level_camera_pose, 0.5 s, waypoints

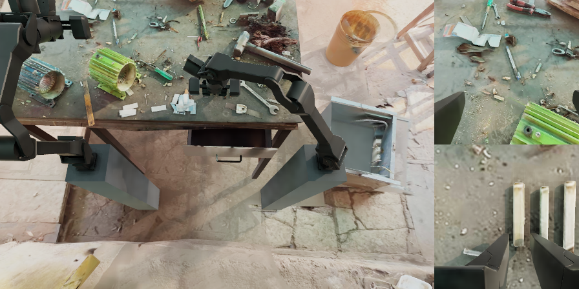R 3 899 540, 1 96 28, 100 0 -3, 17. L -447 637 615, 2 64 77, 100 -2 -1, 86. Camera 920, 1 94 34, 100 -1 0
R501725385501596528600500497017 L388659404502564577600498499086

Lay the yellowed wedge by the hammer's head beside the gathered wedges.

R508714404504593536599501486025
